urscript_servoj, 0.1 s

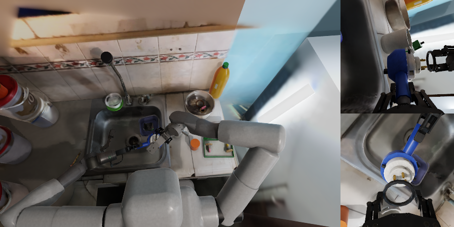R joints 135 29 -128 -114 47 13 42, 354 -5 337, 14 34 -93, 67 66 34, 59. L joints -93 85 128 -117 -130 23 -26, 337 120 274, 33 -91 -26, -15 -33 93, 24. Camera 42 -45 1238, 45 -2 -89, -8 -100 -2
servoj([2.3592, 0.5030, -2.2345, -1.9904, 0.8168, 0.2345, 0.7374]) # right
rq_move(46) # right
servoj([-1.6278, 1.4847, 2.2257, -2.0429, -2.2733, 0.3951, -0.4605]) # left
rq_move(170) # left

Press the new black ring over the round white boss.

servoj([2.3726, 0.4412, -2.2398, -1.9732, 0.8453, 0.2090, 0.7204]) # right
rq_move(189) # right
rq_move(255) # left
